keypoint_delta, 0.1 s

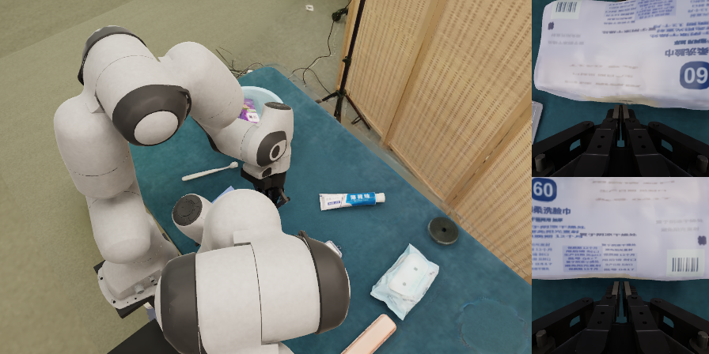R -98 1040 432, 20 97 16, 66 -1 -75, 5. L 8 1044 542, -6 90 -43, -71 26 65, 2. Camera 1109, 0 85 53, 100 0 0

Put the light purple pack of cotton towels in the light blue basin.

R508512519496503492490503498 L491510491501499496494502502
